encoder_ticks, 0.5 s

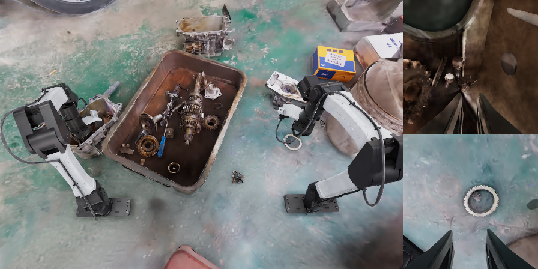R joints 10 86 71 -74 0 -50, 254 -356 142, 2 0 -100, 87 -50 1, 36. L joints 20 115 81 -80 -4 55, 253 507 60, -39 -6 -92, -53 -80 28, 19. Camera -170 23 928, 47 0 -88, -2 -100 0
2159,3026,2854,1208,2050,1477,36,2279,3353,2975,1142,1998,2676,19

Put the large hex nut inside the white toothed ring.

2529,2930,2670,1380,2048,2125,36,2288,3201,3072,1096,2036,2698,17
